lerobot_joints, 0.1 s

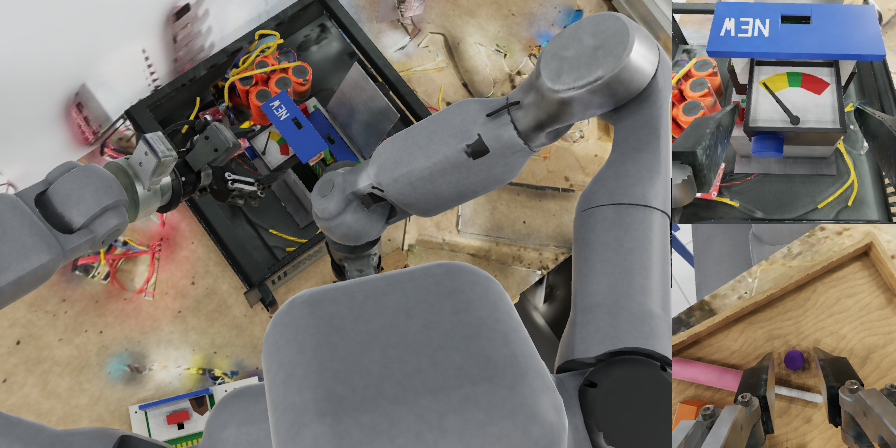R joints -153 -71 80 103 7 14 -53, 183 -33 24, -45 0 -89, 0 100 0, 29. L joints 132 31 -72 -117 -76 2 8, 439 61 212, 34 -72 -61, -90 -43 0, 75. Camera 4 45 1293, 28 -5 -96, -19 -98 0
{"right_j1.pos": -153.4, "right_j2.pos": -71.3, "right_j3.pos": 80.1, "right_j4.pos": 103.5, "right_j5.pos": 7.4, "right_j6.pos": 14.5, "right_j7.pos": -52.9, "right_grip.pos": 33, "left_j1.pos": 131.5, "left_j2.pos": 31.2, "left_j3.pos": -72.0, "left_j4.pos": -116.7, "left_j5.pos": -76.3, "left_j6.pos": 2.2, "left_j7.pos": 8.3, "left_grip.pos": 85}

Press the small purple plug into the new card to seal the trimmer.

{"right_j1.pos": -153.4, "right_j2.pos": -71.4, "right_j3.pos": 80.0, "right_j4.pos": 103.4, "right_j5.pos": 7.4, "right_j6.pos": 14.5, "right_j7.pos": -52.9, "right_grip.pos": 33, "left_j1.pos": 132.7, "left_j2.pos": 32.7, "left_j3.pos": -72.5, "left_j4.pos": -115.9, "left_j5.pos": -76.9, "left_j6.pos": 1.4, "left_j7.pos": 7.4, "left_grip.pos": 86}
